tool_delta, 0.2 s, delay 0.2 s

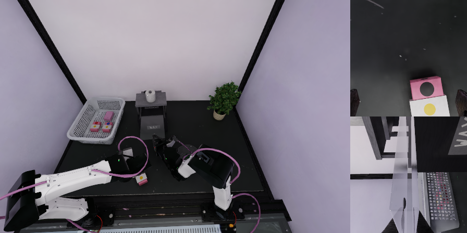R -96 698 451, -54 0 84, 0 100 0, 8. L -201 739 293, -14 87 48, 95 -1 31, 80. Camera 847, 2 76 65, 100 -2 0

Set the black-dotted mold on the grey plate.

R500500500500500500492 L456518491509506489501
